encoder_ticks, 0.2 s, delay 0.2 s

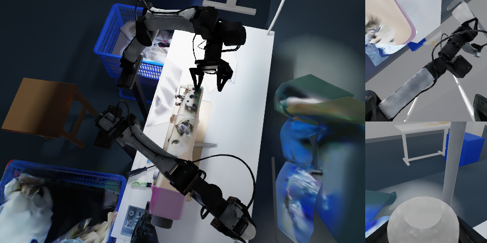R joints -26 132 131 -10 0 0, 614 -455 321, 88 -42 -21, -43 -90 0, 51. L joints -6 121 138 -79 67 -82, 417 -43 358, 8 -94 -34, 80 -14 58, 91. Camera 422 -440 1064, -8 34 -94, 97 23 0
1757,3555,3535,1931,2047,2050,51,1976,3419,3613,1152,2814,1115,91

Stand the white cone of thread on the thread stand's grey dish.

1757,3542,3460,1984,2049,2050,30,1976,3419,3613,1152,2814,1115,92
